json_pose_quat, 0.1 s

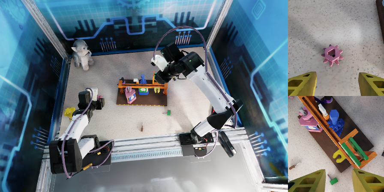R 274 -102 308, 36 36 -86, 72 -70 1, 28. L 288 288 81, 69 -10 -71, -12 -99 2, 47. Camera -185 9 982, 46 -2 -89, -9 -100 -2
{"right": {"position": [0.274, -0.102, 0.308], "rotation": [0.098, -0.889, -0.377, -0.242], "gripper": 0.028}, "left": {"position": [0.288, 0.288, 0.081], "rotation": [0.031, 0.924, -0.053, 0.376], "gripper": 0.047}}

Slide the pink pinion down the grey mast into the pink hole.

{"right": {"position": [0.271, -0.105, 0.311], "rotation": [0.094, -0.890, -0.373, -0.244], "gripper": 0.029}, "left": {"position": [0.300, 0.295, 0.083], "rotation": [0.017, 0.914, -0.036, 0.404]}}
